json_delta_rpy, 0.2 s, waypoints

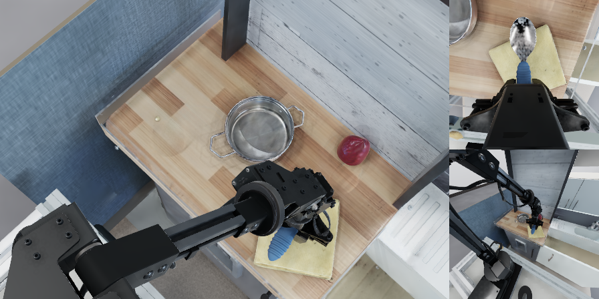R 250 -60 57, 1 -2 -100, 11 -99 2, 21. Camera 73 -99 770, 27 22 -94, 64 -77 0

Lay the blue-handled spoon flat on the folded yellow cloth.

{"arm": {"position": {"x": -1.9, "y": -7.8, "z": -5.9}, "rotation": {"roll": 0.3, "pitch": -0.2, "yaw": -1.3}, "grip": 0.00}}
